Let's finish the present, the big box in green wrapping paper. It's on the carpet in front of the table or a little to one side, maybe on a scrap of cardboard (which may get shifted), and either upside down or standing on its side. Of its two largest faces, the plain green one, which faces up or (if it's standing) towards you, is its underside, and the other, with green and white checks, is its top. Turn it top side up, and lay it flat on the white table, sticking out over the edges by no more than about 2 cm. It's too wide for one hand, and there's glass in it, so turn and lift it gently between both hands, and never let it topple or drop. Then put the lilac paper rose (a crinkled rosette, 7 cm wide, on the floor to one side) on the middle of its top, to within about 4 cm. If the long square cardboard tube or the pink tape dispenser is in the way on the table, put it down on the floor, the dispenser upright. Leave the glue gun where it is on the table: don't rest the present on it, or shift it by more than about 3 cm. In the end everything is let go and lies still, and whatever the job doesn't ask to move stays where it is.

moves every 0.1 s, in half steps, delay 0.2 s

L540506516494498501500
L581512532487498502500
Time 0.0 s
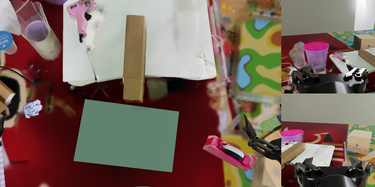C576 R586667288471527592595499530097e576654132 L416669283519528594598500480097e421646125

L622504545482498500500
L627504548473494501500
L637496550473496501500e489550596
L637496552475496503500e332482656
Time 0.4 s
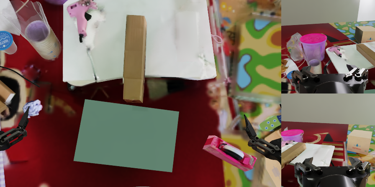C576 R586667288471527592595499530097e576654132 L431674289514542590599499485097e421650132

L635504549473498505500
L636530543462496509500e328438782
L647546541453494513500e416454810
L643550541447492518500e502470808
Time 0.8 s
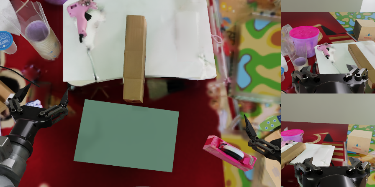C576 R586667288471527592595499530097e576654132 L455671301513553584599494489097e406653159

L644546547449492520500e572480784
L646534556454494517500e625484743
L638528564463496511500e643482682
L615536566470494506500
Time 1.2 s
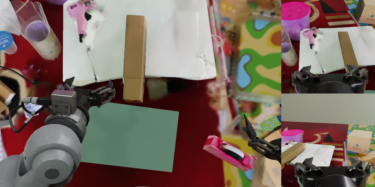C576 R586667288471527592595499530097e576654132 L487679310504579561600498496097e410649209

L573560562481494504500
L548572558491496504500e546468556
L510554531495496505500e507472534
L496516511
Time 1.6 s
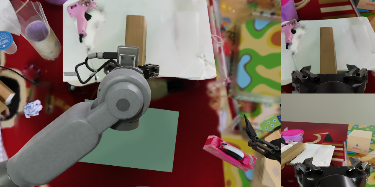C576 R586667288471527592595499530097e576654132 L505687321502587550600499499097e431646230

hold
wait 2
L498536520
L496570540
L490578539e498480520
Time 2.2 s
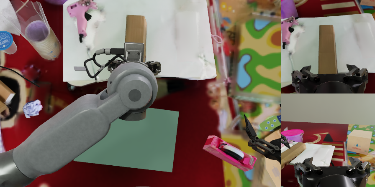C576 R586667288471527592595499530097e576654132 L506693326500587549600500499097e432642235

L491564533e496472528
L488544528
L488536518
L498518508500500500460e497484514
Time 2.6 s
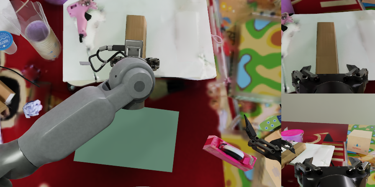C576 R586667288471527592595499530097e576654132 L505705332500587549600500500097e432639238

L502504502500500500460e494484511
L497498504502500502460
L500500500500500500460
L500502500500500500460
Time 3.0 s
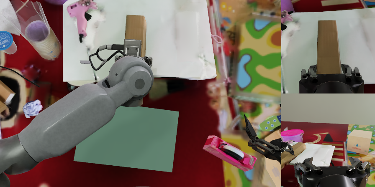C576 R586667288471527592595499530097e576654132 L505708334500587549600500500062e432637240

L498502498500500500460
L498502498500500500460
L498488498
L500472498
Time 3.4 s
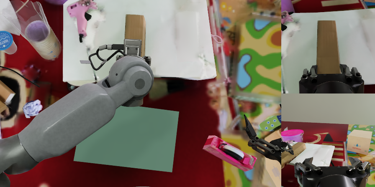C576 R586667288471527592595499530097e576654132 L505708334500587549600500500057e432637240

L502450502e483466523
L505434505e480454531
L500452510
L506484501
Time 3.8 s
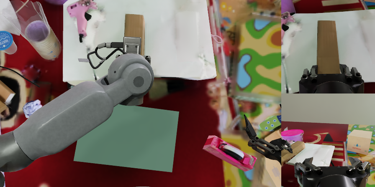C576 R586667288471527592595499530097e576654132 L504703333499588548600501501056e430634242

L502498498
L502496500
L502496500
L502496500
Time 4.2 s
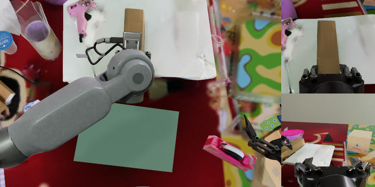C576 R586667288471527592595499530097e576654132 L504699334499587549600501500055e427631243

L502496500
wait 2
L470498476
L441498449500502500490
L420500429500510500490e389480462
L424496420500518500490e376462455
L416494418500522500490
L423496415500524500490
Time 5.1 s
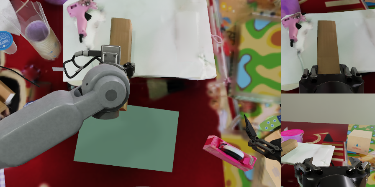C576 R586667288471527592595499530097e576654132 L488699321502587549600501495055e409628235

L417498414500524500490
L421498413500524500490e397432424
L415498416500522500490e405420422
L417498416500522500490
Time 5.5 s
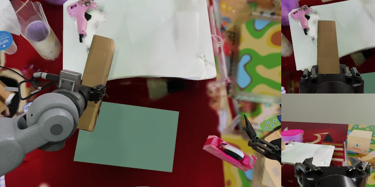C576 R586667288471527592595499530097e576654132 L473698307509587548598500480055e388620222

L414502418500522502490
L417508414498522502490
L417524416498522502490
L416540418498520502490
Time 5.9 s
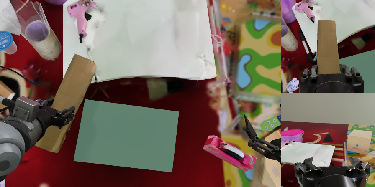C576 R586667288471527592595499530097e576654132 L455698291517587547594501465055e372604203

L423564424496520499490
L428578433498520500490
L432596444498518502490
L441608449495518503490
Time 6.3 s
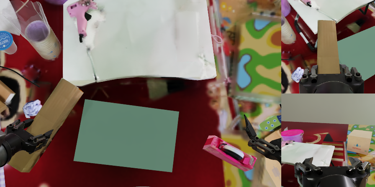C576 R586667288471527592595499530097e576654132 L438708274526586543585500448055e365594188

L447614457497514504490
L451616462498508502490
L460620467
L466620477
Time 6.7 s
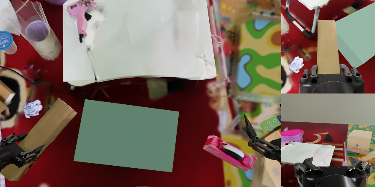C576 R586667288471527592595499530097e576654132 L430727267530587540579501439055e366596188

L479606484
L482594488e522564511
L489568496e520552504
L492550498
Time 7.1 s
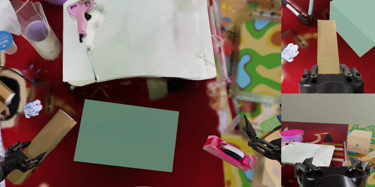C576 R586667288471527592595499530097e576654132 L425748263530587539579500438054e370607193

L494534501
L496528497
L496516497
L499508496
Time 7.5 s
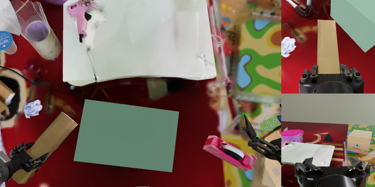C576 R586667288471527592595499530097e576654132 L425758263530587539579500439054e373615194

L499504496
L499504496
L501504496
hold
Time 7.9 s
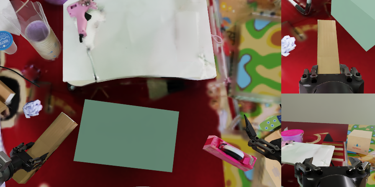C576 R586667288471527592595499530097e576654132 L424759263530587539579500439054e373616195

hold
hold
hold
R481528492495490495500 L500500500500500500528
R462556486490480490500 L500500500500500500528
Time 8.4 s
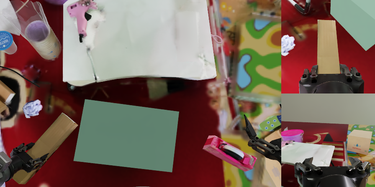C576 R586667288471527592595499530097e577654132 L424759262530587539579500439054e373616195

R455572481483470484500e585472503 L498466500500500500523
R455570481481462482500e607468517 L496430497500502500507
R457568481480458480494 L505416507500520500500
R460568484480460480494 L522418511498536498500
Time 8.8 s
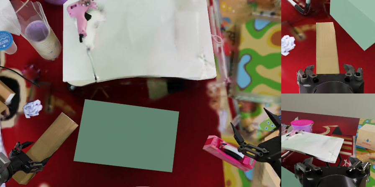C576 R578678285459537583589495545097e586651133 L423755261529588538579500439080e372613194

R460566484480460480489 L526426522499540496495
R458566484480460480491 L526436525498540498495
R460566484480460480487 L532444533498540498491
R461568482480460480491 L537448538498540498494
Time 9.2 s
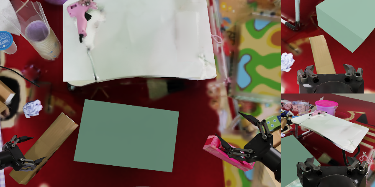C576 R568692282444555562571492570088e605647143 L427740262539588527560498420079e369604193

R461570480480460480487 L542458545498538498491
R462572478478460479491 L546462548498538498494e520526545
R463572480478460479487 L547468550498540498492e526532552
R463572480479460482491 L547472552498538498494
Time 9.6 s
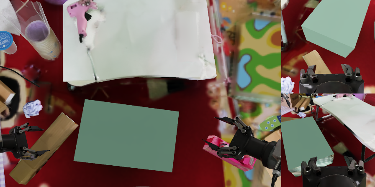C576 R558708277439572533543496590071e617644162 L437730269547588509529494405067e372605202

R465574481479462482492 L549484553498538500494
R465576481478462479500 L549494551498540500500
R464584485484472487500 L542526535500528498500
R462592488491482494500 L528554524500514500500
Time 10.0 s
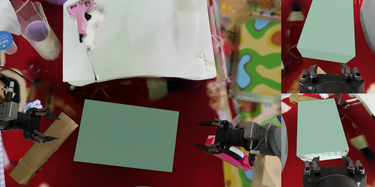C576 R552722274446584504516505599061e618645181 L449726278549587492498492400060e379612215

R478560487493492496500e486508530 L505542505498506502500
R489518496e503496517 L500512502
R506502501 L493500505
R504502501 L497498504
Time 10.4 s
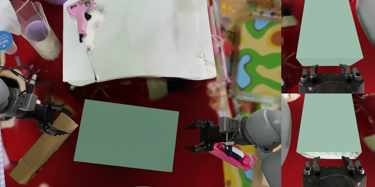C576 R546733272448585497508509599061e615648190 L453733280549586489491492401060e386617223

hold
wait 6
R498544502 L506544501
R493586505 L514586503
R476590497 L524592494
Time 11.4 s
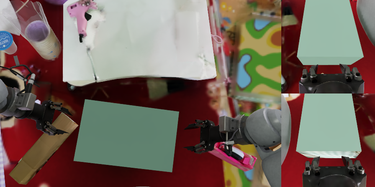C576 R547736274449586497509508599061e614648192 L452735282549586490492493401060e389619224

R467572500 L521576496
R465542501 L523544498
R465522499 L524526493
R469508502 L521512496
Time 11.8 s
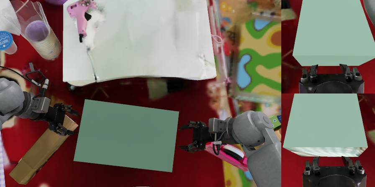C576 R544750274449586497509509599061e608652194 L458749282549586489492492401060e396626227

R471506502 L524510494
R475502501 L520506494
R478498500 L518502493
R478496498 L518502493
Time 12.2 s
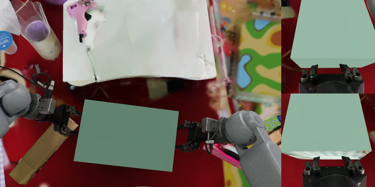C576 R541753274450586497509509599061e605654195 L460751282548587490493492401060e398627228

R478496498 L518502493
R480496498 L518502493
R482496498 L518502493
R482496496 L516500493
R482496496 L516500493
R482496498 L516500493
R482496498 L515500495
R482496496 L515500495
R482496496 L513500494
R482496496 L513500494
R482496496 L513500494
R482496496 L515500495
R482496496 L515500495
R482488496 L514490493
R480478496 L514480493
R482458496511498504500 L516460493511502496500
R484442499524498503500 L519442496524500494500
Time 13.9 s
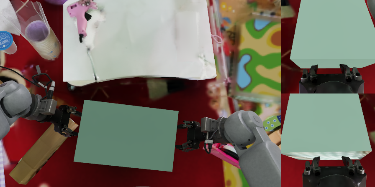C576 R541753274450587497510510599061e606654194 L460752281548587489493492401060e397627227

R488440498535496501500 L522440490532500492500
R490444498541494500500 L525446487537502489500
R489450496540494502500 L524452482537502489500
R488452498538494502500 L524454484538502491500
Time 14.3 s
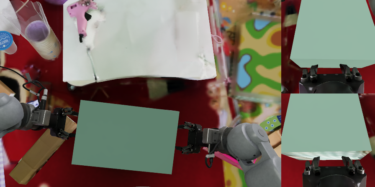C576 R540744274451586513509491599061e611651184 L459743281549587507494511401060e386621218

R490456500538492502500 L525456487538502491500
R488460500540492502500 L524460484536500491500e471492441
R488464498540492502500 L522464482536500491500e478496445
R486466497538492502500 L521466486538500491500
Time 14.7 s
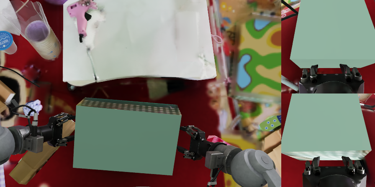C576 R540737275451580535506462592061e617646171 L459737279551580532496539408060e377616206

R487470502538492502500 L522470490538502491500
R485474501538492504500 L521476488536502491500
R486482499538492504500 L519482487536502493500
R486486499538492504500 L521484488536502493500
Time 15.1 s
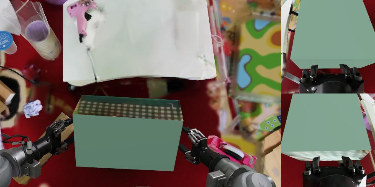C576 R541731277450566556502437577061e619643162 L460732279553565554499564423060e374616197

R484492499536492503500 L516492493538500495500
R484498501536492503500 L517496495537500497500
R484504501536492505500 L517502495537502497500
R482506500536492505500 L515502497537502497500
